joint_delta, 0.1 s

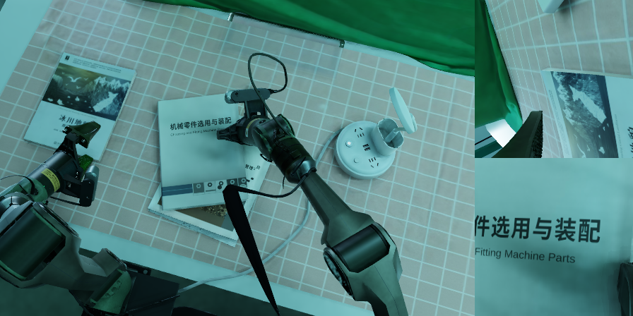R joints 48 137 -115 2 44 20, 397 136 44, 30 35 -88, 46 -87 -19, 0. L joints 64 85 -25 98 -56 58, 250 431 92, 82 -14 -55, -52 20 -83, 95. Camera 23 31 1032, 29 9 -95, 30 -96 0

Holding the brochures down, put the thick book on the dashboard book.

R494502502489510508500 L383523518504454546501
